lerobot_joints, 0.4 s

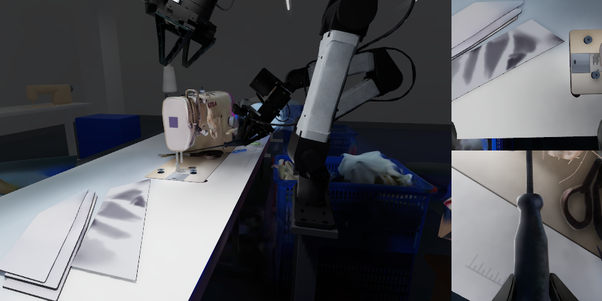R joints 7 33 20 -39 -4 -26, 198 -124 76, 61 14 -78, 49 -85 22, 23. L joints 13 78 99 -84 6 12, 276 204 306, 46 0 -89, -1 -100 -1, 98. Camera 45 723 265, 24 -94 -25, -97 -25 0
{"right_j1.pos": 7.3, "right_j2.pos": 33.2, "right_j3.pos": 20.0, "right_j4.pos": -38.5, "right_j5.pos": -3.9, "right_j6.pos": -25.8, "right_grip.pos": 23, "left_j1.pos": 12.6, "left_j2.pos": 77.7, "left_j3.pos": 98.9, "left_j4.pos": -84.4, "left_j5.pos": 5.8, "left_j6.pos": 11.9, "left_grip.pos": 100}

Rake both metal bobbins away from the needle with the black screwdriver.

{"right_j1.pos": 35.0, "right_j2.pos": 29.6, "right_j3.pos": 22.4, "right_j4.pos": -51.7, "right_j5.pos": 17.1, "right_j6.pos": 16.0, "right_grip.pos": 0, "left_j1.pos": 12.6, "left_j2.pos": 77.7, "left_j3.pos": 98.9, "left_j4.pos": -84.4, "left_j5.pos": 5.8, "left_j6.pos": 11.9, "left_grip.pos": 100}
